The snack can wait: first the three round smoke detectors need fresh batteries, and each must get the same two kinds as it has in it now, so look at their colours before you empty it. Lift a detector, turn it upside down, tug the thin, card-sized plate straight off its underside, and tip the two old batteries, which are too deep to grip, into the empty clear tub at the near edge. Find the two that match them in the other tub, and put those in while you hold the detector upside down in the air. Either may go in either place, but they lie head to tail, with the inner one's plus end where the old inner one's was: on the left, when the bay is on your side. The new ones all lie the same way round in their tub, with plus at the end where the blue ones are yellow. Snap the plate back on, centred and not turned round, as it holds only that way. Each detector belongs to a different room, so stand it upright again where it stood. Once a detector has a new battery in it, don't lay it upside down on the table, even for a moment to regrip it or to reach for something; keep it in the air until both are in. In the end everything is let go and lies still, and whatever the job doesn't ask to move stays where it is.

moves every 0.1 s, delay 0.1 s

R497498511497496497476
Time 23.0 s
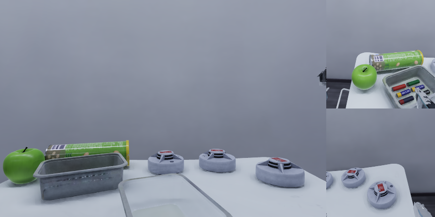C502 R565497322498517598600509501088 L422497327511521597599492491087

R493496521494492494476
R491491532496488493487
R492490538498487493500
R493493533499488494500
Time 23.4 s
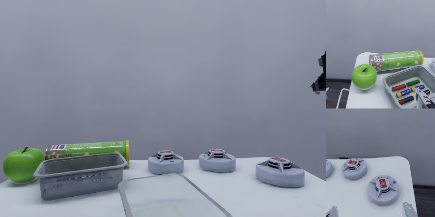C502 R563500330490531595599504509065 L422497327511521597599492491087

R496499531500489495500
R498509532499489496500
R500514533499490496500
R499503521502493497500
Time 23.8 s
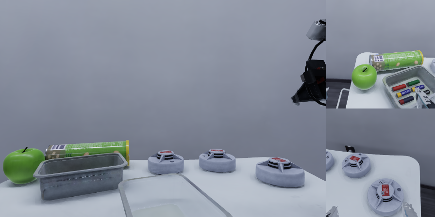C502 R563505342479538590598501522064 L422497327511521597599492491087

R500506518502494498500
R502517521500493498500
R504524524499491498500
R501511517502494499500
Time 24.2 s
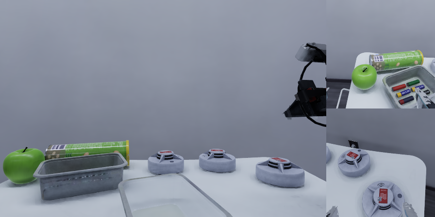C502 R564513350473542587595500530064 L422497327511521597599492491087

R501512512503494499500
R502517512502494499500
R503520511500494499500
R502514509501495499500
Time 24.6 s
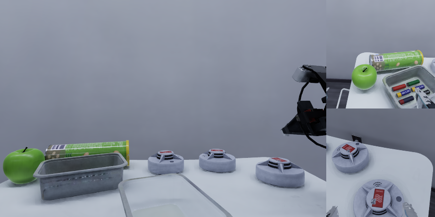C502 R565521355467543584593500536064 L422497327511521597599492491087

R501510507502496500500
R500509505502497500500
R500507504502497500500
R500505503501497500500
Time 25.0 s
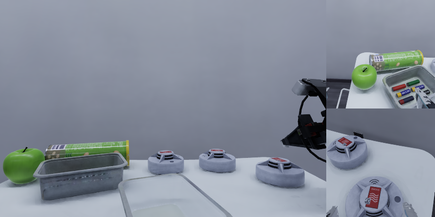C502 R566526357464543583592500540064 L422497327511521597599492491087

R500504503
R500505502
R500506502501498500500
R500505503501497500500
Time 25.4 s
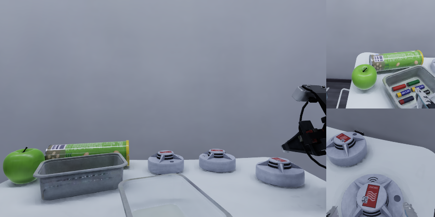C502 R566529358463543582591501541064 L422497327511521597599492491087

R499502502
hold
hold
hold
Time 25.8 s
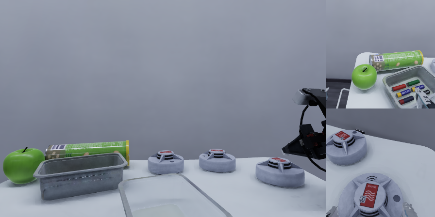C502 R567530358461543582590500543064 L422497327511521597599492491087

R497502504
R494506508
R493510511
R492510513
R494509512
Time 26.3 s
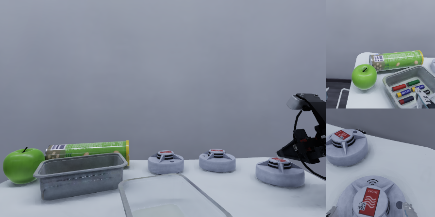C502 R565533361460543581590500544064 L422497327511521597599492491087

R496506509501501500500
R498507506501501500492
R499507504501501500492
R499506503
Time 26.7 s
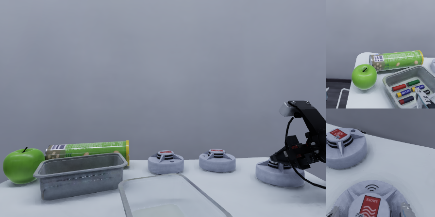C502 R563536364460542582590500544059 L422497327511521597599492491087

R499505503
R499506503
R500507502
R500504501
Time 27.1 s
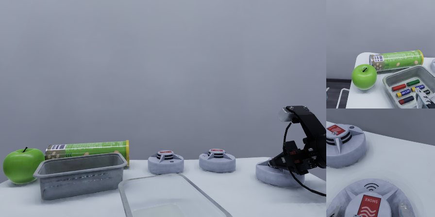C502 R563539365460542582590499544057 L422497327511521597599492491087

hold
hold
hold
hold
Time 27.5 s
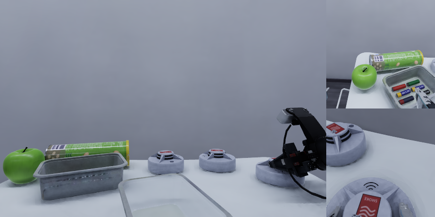C502 R563540365460542582590499544057 L422497327511521597599492491087

R501500500500500500460
R501500500500500500460
R500501499499500500460
R500501499499500500460
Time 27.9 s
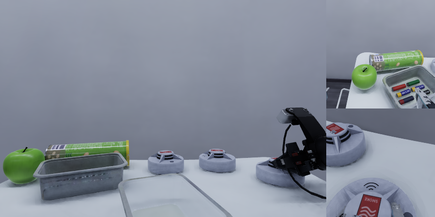C502 R563540365461541582590499544042 L422497327511521597599492491087

R500496499500500500460
R500492500500500500460
R500475500
R500459501
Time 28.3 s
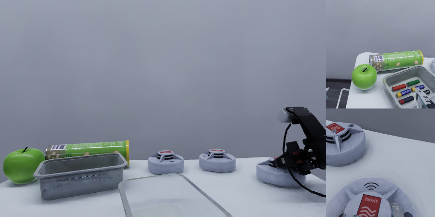C502 R563538364461543581590500543042 L422497327511521597599492491087

R496453503500500505490
R491458502497501510490
R478470502491502525490
R468478504488502538490
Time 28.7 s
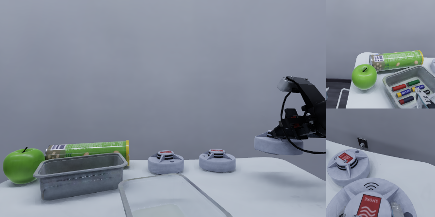C502 R562523365460541582591504542042 L422497327511521597599492491087

R463483502483501545490 L507491500494503498481
R463480503482501546490 L514481500489506496481
R464479502481500543490 L525466504482510493490
R466480500480498541490 L534462507475513491500
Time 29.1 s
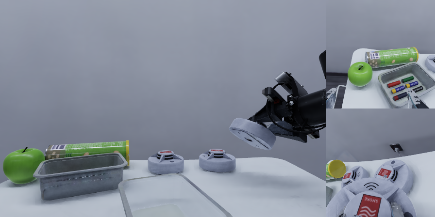C502 R550518366445533577577556532042 L424494327513528595599490489070

R466481497477496540490 L541464513471513491500
R465481495474495540490 L543471516470512492500
R464481492471493539490 L547481520469511493500
R466481490469492537490 L550486522468510494500
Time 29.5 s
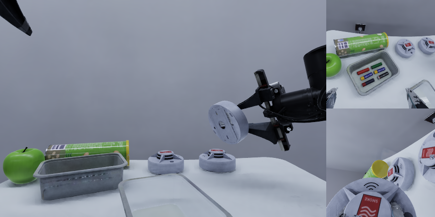C502 R535513365427520565531595505042 L441478333533559573594473479069

R467483488467490535490 L554495522468509496500
R468484486466489533490 L554502520469507498500
R470486484465488529490 L553512515470506499500
R472486483465487526490 L552516512471505500500
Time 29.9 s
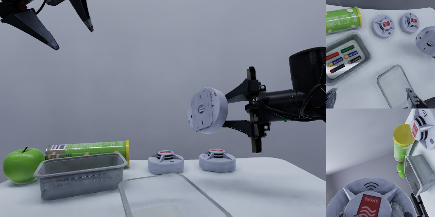C502 R523509360414510550490593464042 L462475344541581541591463482069

R473487482463486523490 L550521505473504502500
R473489480461485521490 L549524500476503503500
R474491477459484518490 L548519493483502502500
R476492476457483516490 L547514488490501501500
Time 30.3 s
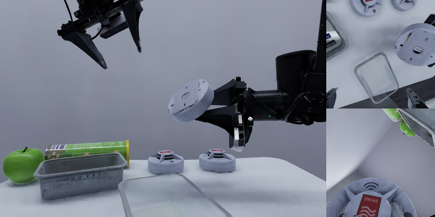C502 R514507355406504534476564427042 L480483348540591514592462488069

R481493480464485511490 L542509487495500500500
R485494484471488508490 L537510490
R492496492484493504490 L522510496
R497497497494497502490 L512509500
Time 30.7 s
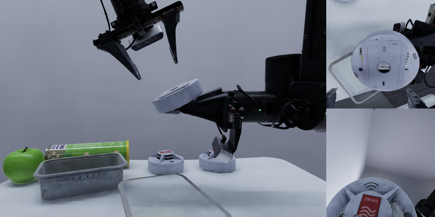C502 R506505347401499514486519403042 L497489344539592505592462490069

R500497500 L503504501
R500497500
R500497500
R500497500 L499500498
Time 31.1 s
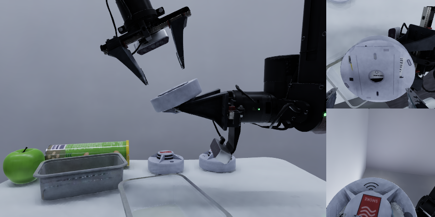C502 R505505346401498512488513402042 L500491345539592506592462491069

R500498500 L499500498
hold
L499498499
L499498499
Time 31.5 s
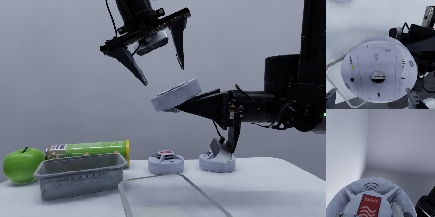C502 R505505346401498512488514402042 L500491344538592506592462491069

hold
hold
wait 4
L504504501500499498500
L508508501499498496500
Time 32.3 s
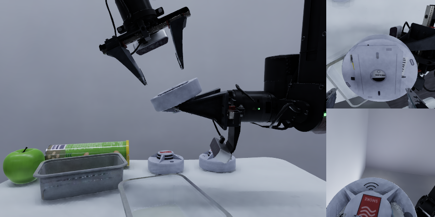C502 R505505346401498512488514402042 L500491344538592506592462491069

L508508501499499496500
L508506501499500497500
L507506501
L507509500499500498500
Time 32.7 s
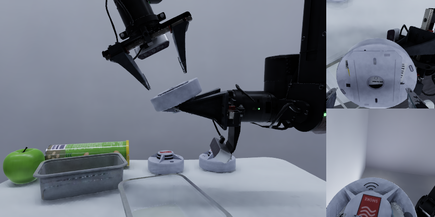C502 R505505346401498512488514402042 L501493345541591507591459493069

L507511499498500498500
L506509499
L506508500
L506510500
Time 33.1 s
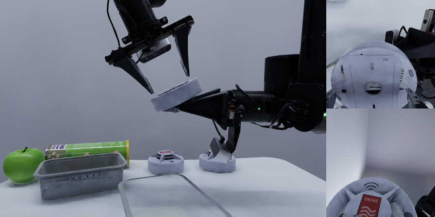C502 R505505346401498512488514402042 L502495345542590507591458493069

L505509499
L503506499
L503504499
L503504499
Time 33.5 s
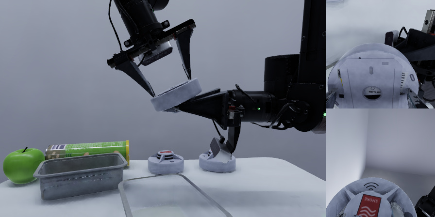C502 R505505346401498512488514402042 L503496345542590506591458493069

L503504499
L502504499
L502503499
L501502499
L501502499
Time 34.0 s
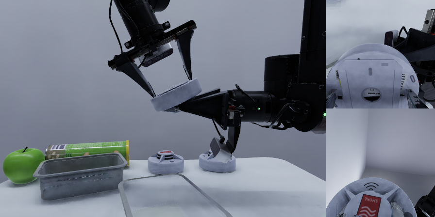C502 R505505346401498512488514402042 L504497345543590506590458494069

hold
hold
hold
L501501499499500500460
L501501499499500500460
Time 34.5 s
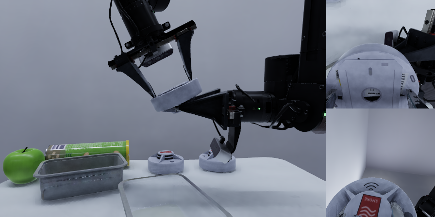C502 R505505346401498512488513402042 L504497345543590506590458494062

L501500499500500499460
L500500499500500500460
L500500500500500500460
L500499500500500500460
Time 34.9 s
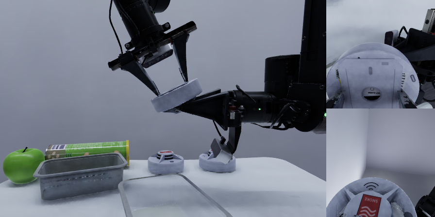C502 R506505346401498512488513402042 L504497345543590505590457494051

L499497500
L497494499
L494488499
L490481498
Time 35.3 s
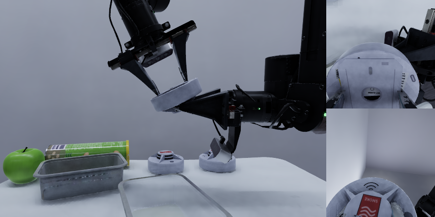C502 R505505346401498512488513402042 L504497345543590505590458494051

L478477500
R502503502 L467474502
R503506502497501499490 L450480506501499501490
R502505501 L442493507502499504490
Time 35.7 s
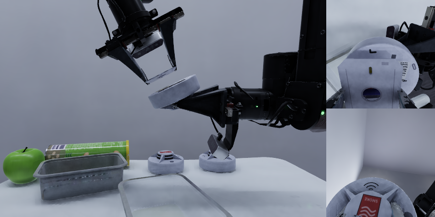C502 R505503346401497511489516402042 L496490345544590504590456495051

R500503500 L454519495499500509490
L467536486498500513490
L473547479498500517490
L472549479500499519490
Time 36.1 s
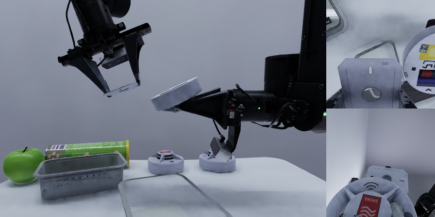C502 R506504346401498512488514402042 L480500341533595499594467498051

L470546477501499519490
L467544476501499519490
L468543478502499517490
L471544481503499515490
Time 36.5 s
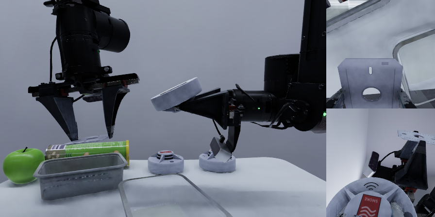C502 R505504346401498512488514402042 L469520329510599495599490497051

L482549492503499509490
L490555502504499504490
L496548507504499502490
L497536508504499501490
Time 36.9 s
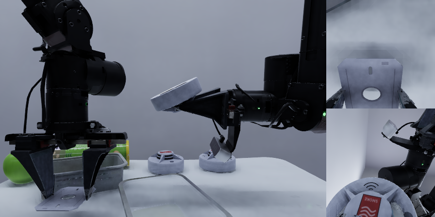C502 R505504346401498512488514402042 L464541323500600495600500496051

L497520509504499501490
L496511506503499502490
L496504505
L495502504
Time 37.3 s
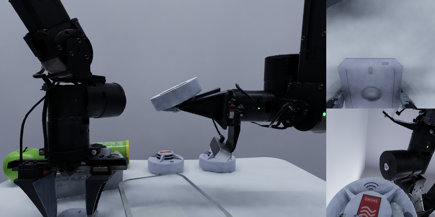C502 R505504346401498512488514402042 L464548324501600497600499497051

L495502504
L495502504
L495502504501500502518
L495502504501500502518
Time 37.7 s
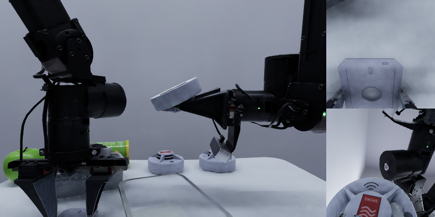C502 R505504346401498512488514402042 L464548324501600497600499497051

L495501503501500502514
L494501500
L494501500
L494501500
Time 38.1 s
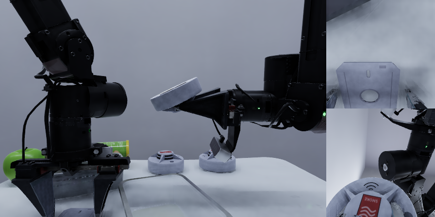C502 R505504346401498512488514402042 L465548325502600498600498497067

L494501500
L495501499
L496501499
L496501499
L496501499
L496501499
L496501499
L496501499
L496501499
L496501499
L496501499
R501504493498504494490 L496492499
R503509486495508488490 L496484499
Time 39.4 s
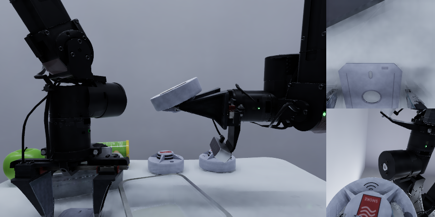C502 R505505346401499512488514402042 L464548325501600498600499497067

R505517475492514478490 L497464499500500501460
R508526468489519470490 L502446500501500499460
R510531462487520466490 L502449505500491499466
R512534462487520465490 L498461507499482500484
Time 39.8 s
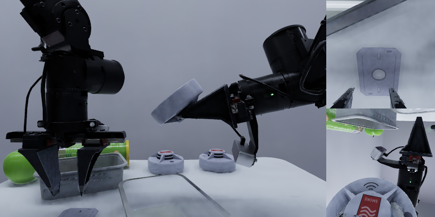C502 R507509335409529529472508404042 L463536326499600499600501499030

R514533462486521465490 L494477512498468500494
R515531462486522465490 L494486518499459500500
R515526469484519466490 L493492521500453499500
R514521476483517468490 L492493521499451499500
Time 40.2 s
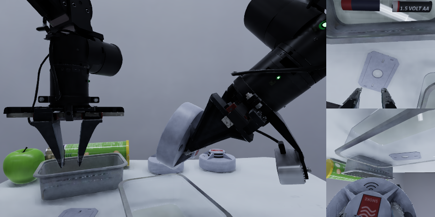C502 R509520320439570538454509411042 L461529333499600499592502539019

R510511488482511471490 L491492522500452499500
R509507494480506474490 L492493521500454499500
R508503497479503474490 L491493520499453499500
R508502495478502473490 L489493521499452499500
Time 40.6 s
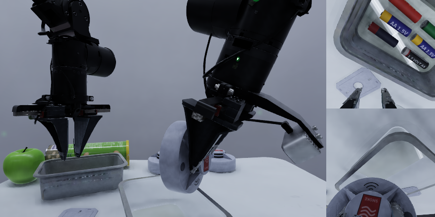C502 R510523316468591527448507415042 L458528342499600499560501580019

R509502494477501472490 L487493520500451499500
R510501493477501471490 L487494519500452499500
R511500492480501475490 L488498517499457499500
R512499491484501480490 L489502515499461499500
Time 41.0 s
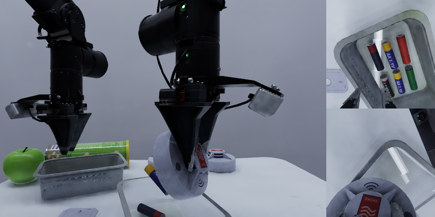C502 R509523317502600497449499414042 L451528352499600500497500600019

R512498492490501487490 L495509508499475499500
R511499493495501492490 L500513503500487499500
R509499495498501495490 L503507501501495498500
R507499496499501496490 L503500501
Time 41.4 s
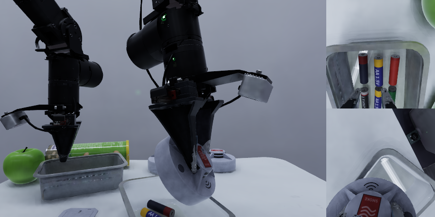C502 R510523316513598487448495415042 L448533355498600499468501595019

R507499497499500496490 L503495501
R507499497498500496490 L504495499
R506499498 L503495499
R504499498 L503494499
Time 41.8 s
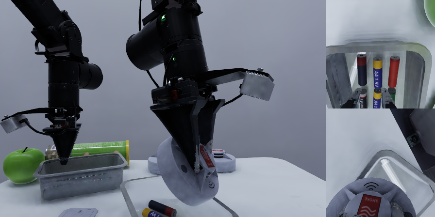C502 R511523316516598486448496415042 L448534356498600499468500595019

R502500500 L503495499
L502495500
L501497500
hold
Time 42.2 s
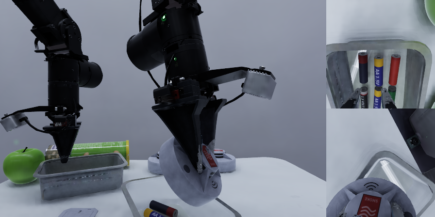C502 R511523316517597485448496415042 L448533355499600499467500594019

hold
hold
R500499500506500508490 L502504503
R500498500512500515490 L503509506
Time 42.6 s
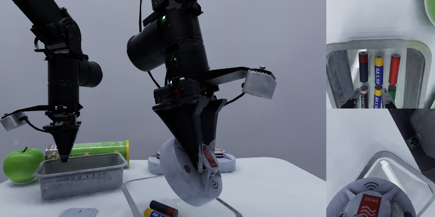C502 R511523316517597485448496415042 L448532355499600499467500594019

R496494502521500525490 L503523506
R492493505527500532490 L503534504
R489492507530499536490 L502532502
R487490509531498537490 L501525501
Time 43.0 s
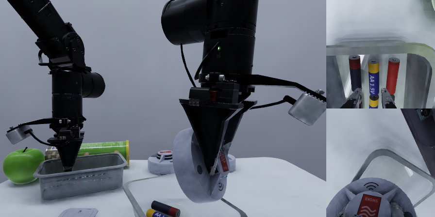C502 R515522313488599512447504416042 L449540357499600499467500594019

R484484518530493537490 L501516501
R481478527529488537490 L500513500
R479472538529480536490 L500508500
R478467542530474534490 L500506499
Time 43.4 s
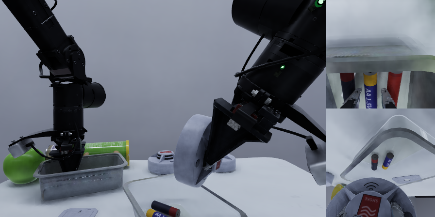C502 R514521318449577539449510414042 L450545358500600500467500594019

R477463543531470533490 L499504499
R479462540532469533490 L499504499
R481461538533469533490 L500504498499501501480
R484459537534470533490 L500504498499501501480
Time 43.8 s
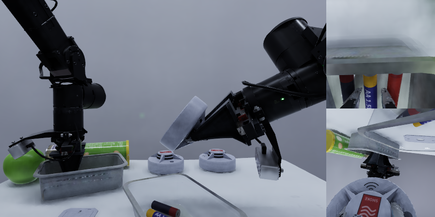C502 R509515335415538535470520407042 L450546358500600500467500594016

R487464527530475527490 L500502499499500500487
R491469517525479522490 L500502499499500500487
R495478504516487513490 L500493499499500500487
R499485496509493505490 L499484499
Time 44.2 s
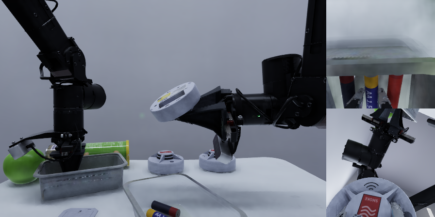C502 R506508347402503518484539409042 L450546358499600499467500594013

R499490494505496502490 L500466499
R500493496504498501490 L501451501501501500490
R500493497505499501490 L506452501503512498490
R500494497505499501490 L509462497504523497490
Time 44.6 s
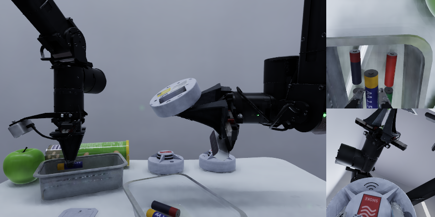C502 R506506347401499514487542410042 L450534358500600500469500595013

R500495497504499501490 L514472495506536496490
R500497498 L518476496508545495490
R500498499 L519478496510549496490
L519478498512549496490
